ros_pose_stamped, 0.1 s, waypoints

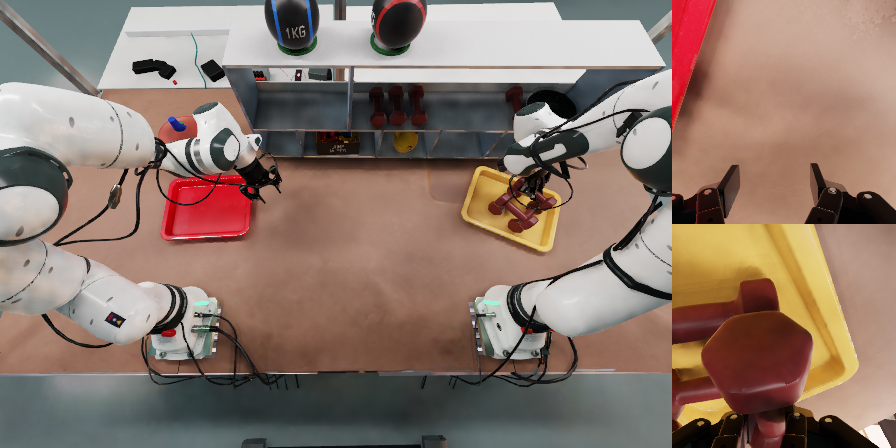R 377 -702 83, -38 -50 -78, 62 -76 19, 27. L 375 259 100, -21 -27 -94, 54 -83 12, 63. Camera -46 20 935, 35 1 -94, 0 -100 -1
right_pose: {position: {x: 0.3774, y: -0.7023, z: 0.0829}, orientation: {x: 0.899, y: 0.285, z: -0.271, w: 0.192}}
right_gripper: {position: 0.0269}
left_pose: {position: {x: 0.3749, y: 0.2593, z: 0.1005}, orientation: {x: 0.946, y: 0.272, z: -0.142, w: 0.102}}
left_gripper: {position: 0.0625}

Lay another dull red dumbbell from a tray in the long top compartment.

right_pose: {position: {x: 0.3779, y: -0.7034, z: 0.0908}, orientation: {x: 0.900, y: 0.282, z: -0.272, w: 0.191}}
right_gripper: {position: 0.0000}
left_pose: {position: {x: 0.3748, y: 0.2596, z: 0.1002}, orientation: {x: 0.946, y: 0.271, z: -0.143, w: 0.103}}
left_gripper: {position: 0.0616}
